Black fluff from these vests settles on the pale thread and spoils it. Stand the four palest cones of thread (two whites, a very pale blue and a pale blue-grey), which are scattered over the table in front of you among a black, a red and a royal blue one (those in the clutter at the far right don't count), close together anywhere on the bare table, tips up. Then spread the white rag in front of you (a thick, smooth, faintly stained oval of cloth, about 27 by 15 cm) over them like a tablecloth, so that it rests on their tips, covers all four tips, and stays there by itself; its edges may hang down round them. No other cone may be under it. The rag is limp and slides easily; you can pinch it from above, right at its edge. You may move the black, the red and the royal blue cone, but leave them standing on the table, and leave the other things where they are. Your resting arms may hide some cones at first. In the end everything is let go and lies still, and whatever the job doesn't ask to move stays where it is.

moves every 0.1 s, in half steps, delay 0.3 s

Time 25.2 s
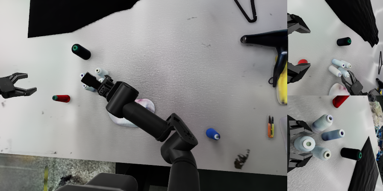C580 R416682281446573542561500579055e512634212 L338654279545581538564501423083e323559188

R560432466494510500500 L608532453482476511490
R572440461485516500500 L616532453484472512493
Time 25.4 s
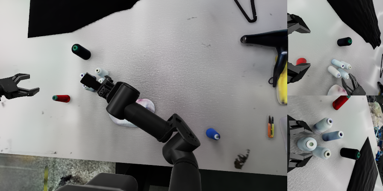C580 R420677279446573541561500579055e515634210 L343655277539583540570502428082e323556189

R575454459480520503500e501518461 L616532453483472508492
R573462465480524504500e509510471 L604528460486476504495e491590503
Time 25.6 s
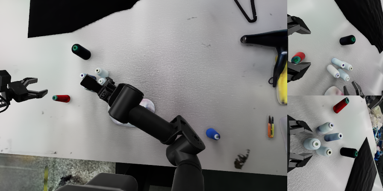C580 R426670275447574541563501578055e517636208 L353659273530587538577501436076e324555189

R548482485489516501500 L566514476491486502500e499550512
R548484487489518501496 L569520470489480501494
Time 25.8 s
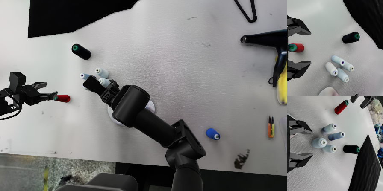C580 R433665270449577539568507573055e517637204 L364663268522591535584501446071e323560190

R562478466480522503500 L583532460483468508495
R586478463477536501495e541504468 L607544440477464506491
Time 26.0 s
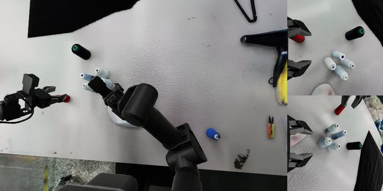C580 R439663268452579539572511568055e518638202 L372664265520592534587500451069e323564192

R597480456475544499500e571498458 L609548434477460506494
R594486444472550496500 L611550429476454503491
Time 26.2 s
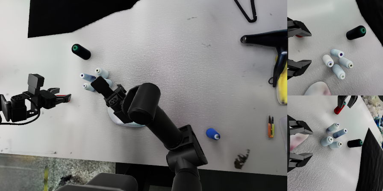C580 R443660265453580537576516563053e520638200 L379666263513594532593500464065e326562200

R582492443476548491500 L611548427477450500493
R562494445480544490500e655424512 L612548425478446498490
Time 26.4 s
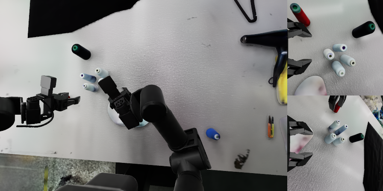C580 R453657261458583537585521548051e525638196 L390670258505596527598500480060e331561212

R559496449484542485500e653390547 L610548424476444497493
R551496448484538485500e621372578 L600544430479450494492
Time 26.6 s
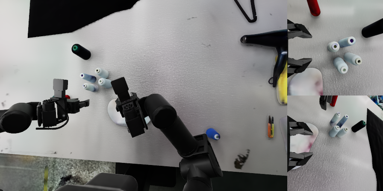C580 R461656256467587536593524528050e537635194 L400674252500598521600500500055e337566222

R550498450484540483500e589356599 L589538439483456493495
R556504452480542482495e553354610 L559532455488470497500
